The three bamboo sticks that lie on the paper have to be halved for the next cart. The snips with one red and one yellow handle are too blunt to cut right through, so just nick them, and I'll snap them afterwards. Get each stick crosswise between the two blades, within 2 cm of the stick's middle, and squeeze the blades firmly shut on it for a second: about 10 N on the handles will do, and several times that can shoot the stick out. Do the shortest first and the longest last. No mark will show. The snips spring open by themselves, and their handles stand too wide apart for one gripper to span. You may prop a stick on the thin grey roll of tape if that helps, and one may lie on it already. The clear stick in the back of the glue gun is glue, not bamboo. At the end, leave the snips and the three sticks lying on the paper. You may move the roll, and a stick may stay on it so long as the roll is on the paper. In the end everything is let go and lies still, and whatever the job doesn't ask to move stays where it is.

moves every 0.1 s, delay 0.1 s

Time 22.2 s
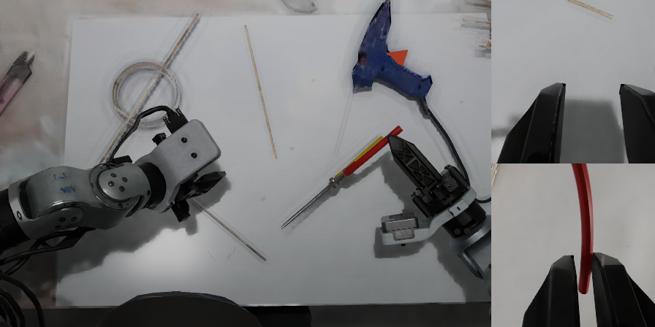C582 R557680285436501577475405481006e579656210 L507697278565570530555484418025e437660249

L510501519492466497500e527531500
L511502520492465497500
L509502522492464498500
L511505521491464498500
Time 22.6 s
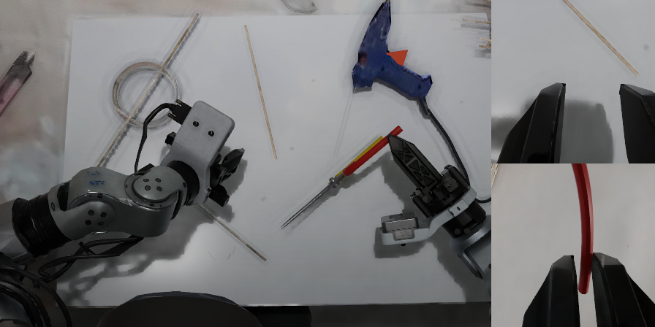C582 R557680285436501577475405481006e579656210 L513697286549571551585475453025e449670249

L511508520491464499500
L513511519492465501500e552516497
L513511520493465503500e555510497
L512511518494470504500
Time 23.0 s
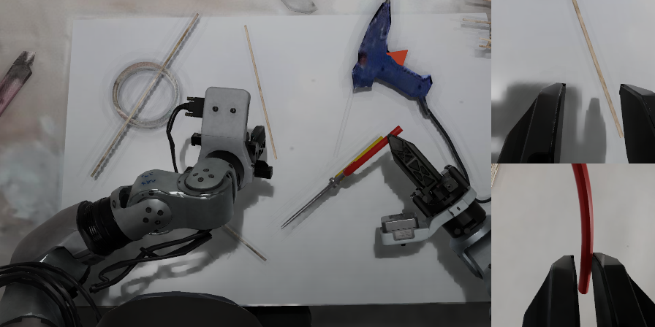C582 R557680285436501577475405481006e579656210 L519699291530576558595471489025e463675249

L507512516495474506500
L507510510497483505500
L506508506498489504500
L502504503500495502500
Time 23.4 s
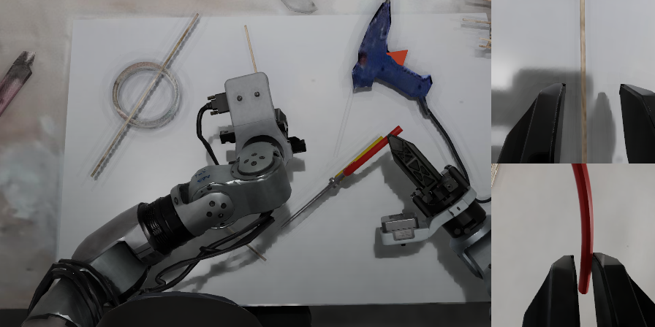C582 R557680285436501577475405481006e579656210 L522703296508581559595477520025e477675248

L504500501
L503498500
L504498499
L505498498
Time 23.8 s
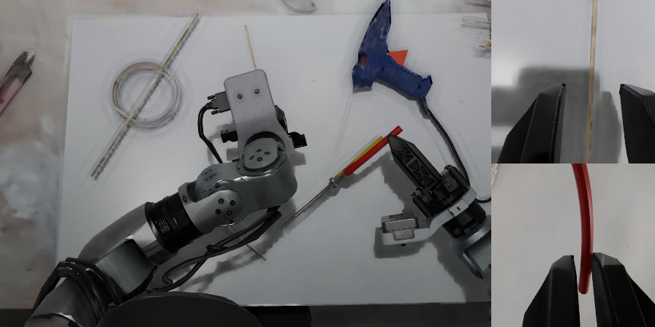C582 R557680285436501577475405481006e579656210 L522703296505581558595478522025e478674248

L505498498
L505498498
L503498499
L502499499
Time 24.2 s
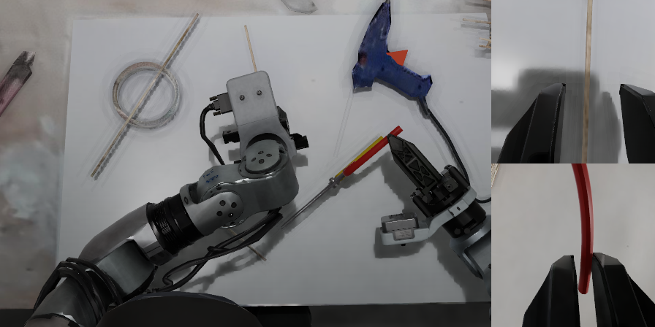C582 R557680285436501577475405481006e579656210 L522703296506580559595477521025e478674248

hold
hold
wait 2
L501504502499500504492
L502509504498500509492
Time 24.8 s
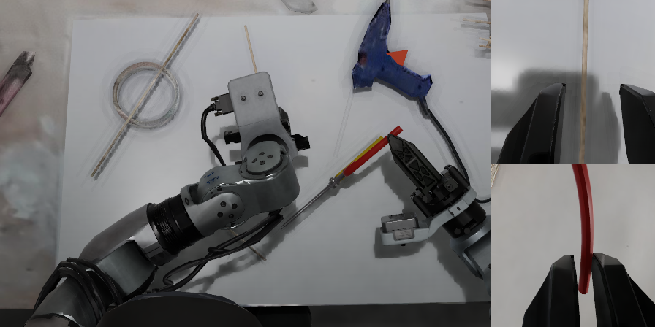C582 R557680285436501577475405481006e579656210 L523703296506580559595477521024e479673248

L502516506496500515495
L500522506495500518500
L498523504496499515500
L494522502497499512500
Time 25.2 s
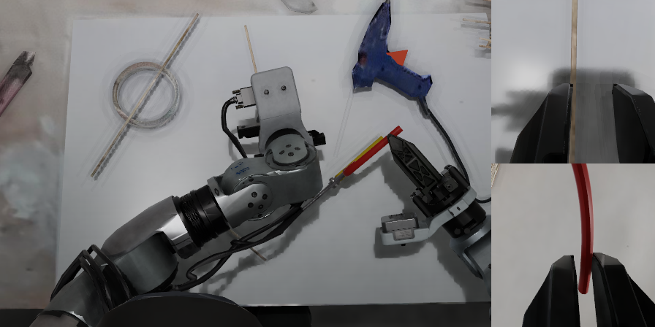C582 R557680285436501577475405481006e579656210 L526708298494582557598494520018e486668250

L493516501498499508500
L495510501499499505500
L496506501
L497503502
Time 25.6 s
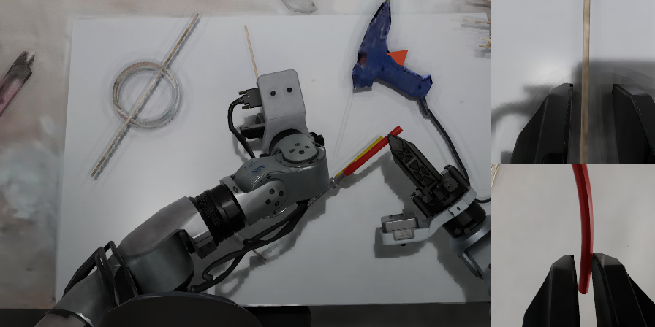C582 R557680285436501577475405481006e579656210 L525712298488583555598500521018e490666250

L498502501500500501482
L498503500500500501482
L498503500499500501493
L498502500
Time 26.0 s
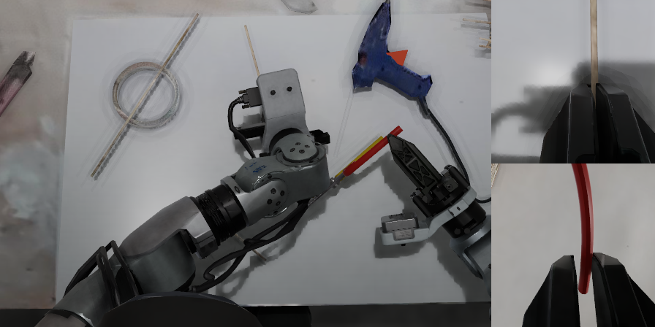C582 R557680285436501577475405481006e579656210 L524712298488582556598500521002e490666250

L498503499
L498502499
L498499500499500501499
L498496500499501500499
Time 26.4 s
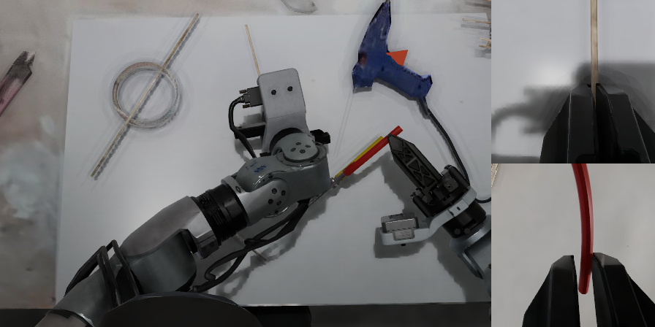C582 R557680285436501577475405481006e579656210 L525712298488582556598501520002e489666250

L496490501500506500499
L497484502501511498499
L499478501503521497499
L500476501503527496499
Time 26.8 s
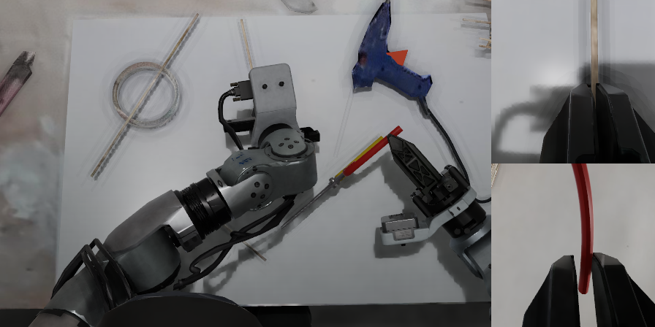C582 R557680285436501577475405481006e579656210 L521710300491582557599502513002e484668251

L498476499503533496499
L500476495503536495499e464502507
L498478491502538495499e464499505
L498477490502538495499
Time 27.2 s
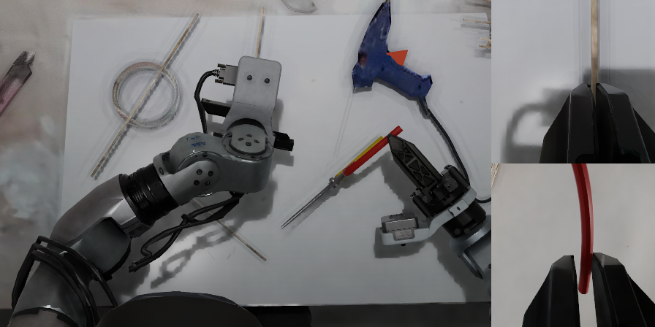C582 R557680285436501577475405481006e579656210 L517703300518580557596499471002e469668255

L495477489503537495499
L496478486503536495499
L496479485502535496499
L496481485503534497499
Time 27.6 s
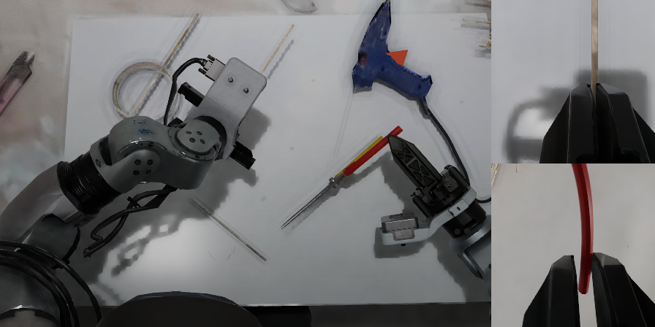C582 R557680285436501577475405481006e579656210 L514697296543578545575496434002e456664257

L494483484503533498499
L493484484504532498499
L494484483504532498499
L495486483504532498499
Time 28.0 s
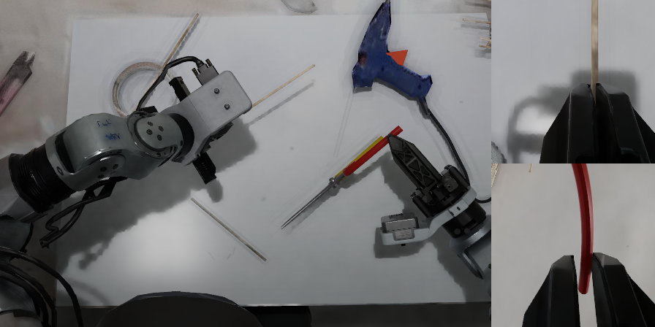C582 R557680285436501577475405481006e579656210 L510694290558577526545496411002e447657258

L495486482505533498499
L495487481505533498499
L496488479505534499499e489490496
L497489477505535499499e493494497
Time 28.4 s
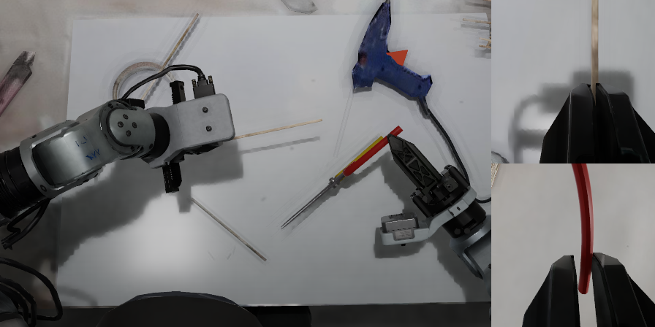C582 R557680285436501577475405481006e579656210 L507691282565576502507497400002e442651257

L498490476506536499499
L497493475506536500499
L503497474506537500499
L506502474505536501499
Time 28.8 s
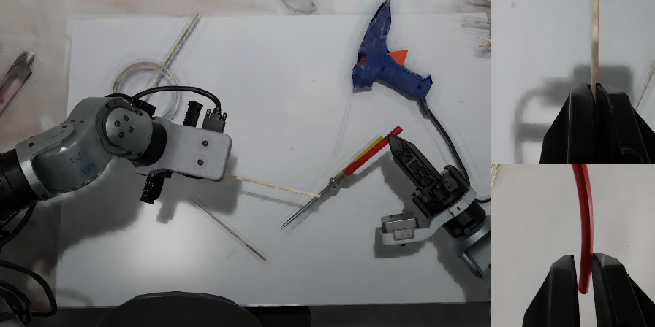C582 R557680285436501577475405481006e579656210 L506690271560576476464500407002e442650257

L515509475505534503499
L522515477505531504499
L527519484504524504499
L528521490504517504499
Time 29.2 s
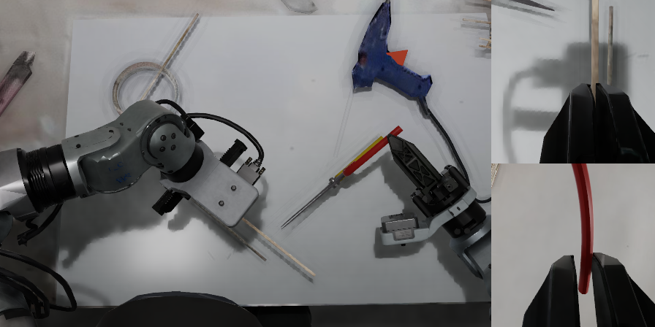C582 R557680285436501577475405481006e579656210 L514696261544579457430500428002e451652261

L523517498503509504499
L518512503503505503499e524509503
L509505507e512506500
L506499507
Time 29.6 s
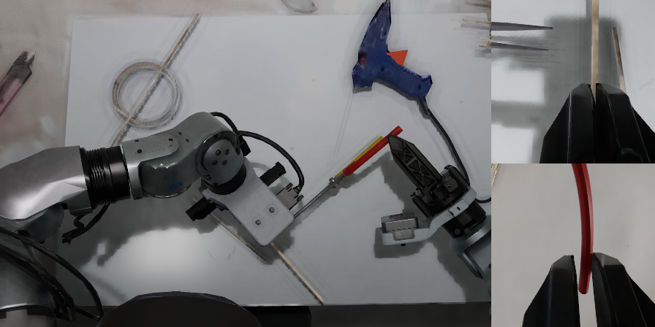C582 R557680285436501577475405481006e579656210 L520702258535582454423497436002e460655263

L502495507502498498499
L503495505
L503495504
L504495503
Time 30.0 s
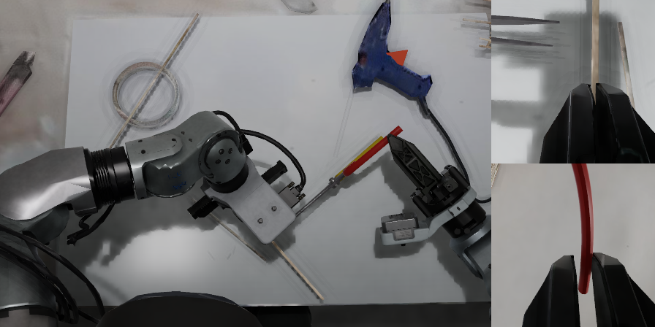C582 R557680285436501577475405481006e579656210 L520702259535582455424497435002e460656262

L503496503
L502497502
L501498501
hold
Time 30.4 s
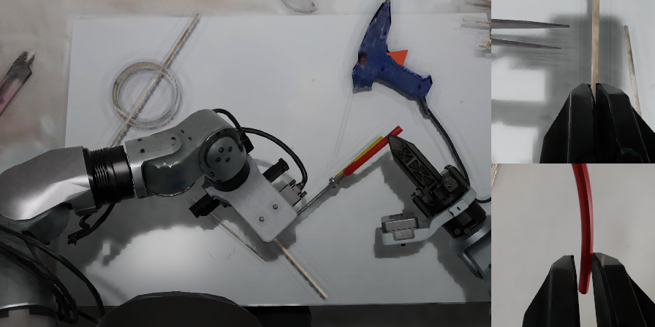C582 R557680285436501577475405481006e579656210 L520701260537582456424499435002e460656262

hold
hold
hold
L502500503
L505500505
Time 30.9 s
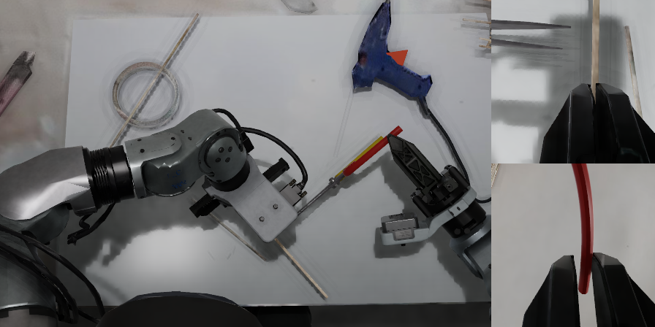C582 R557680285436501577475405481006e579656210 L520701260537582456424499435002e461656263

L510500510
L514500513
L516501516
L515501517
